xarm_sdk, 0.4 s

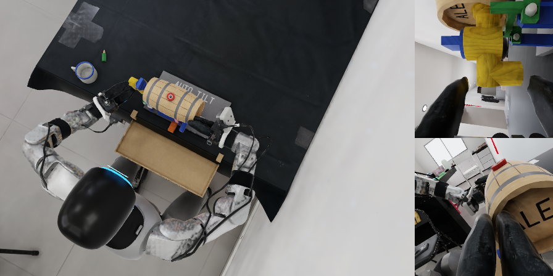R 301 -21 146, -5 100 -7, 87 1 -49, 6. L 304 207 85, 88 -45 13, 10 -8 -99, 57. Camera 101 -177 1220, 16 9 -98, 49 -87 0
right.set_servo_cartesian([301.4, -20.9, 146.2, -97.6, -60.4, 9.6])
right.set_gripper_position(67)
left.set_servo_cartesian([304.4, 206.5, 84.7, -82.6, -1.6, -117.1])
left.set_gripper_position(623)

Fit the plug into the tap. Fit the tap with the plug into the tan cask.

right.set_servo_cartesian([302.3, -20.6, 145.2, -96.6, -58.3, 8.8])
right.set_gripper_position(0)
left.set_servo_cartesian([295.4, 212.2, 84.2, -82.7, -1.0, -117.4])
left.set_gripper_position(606)
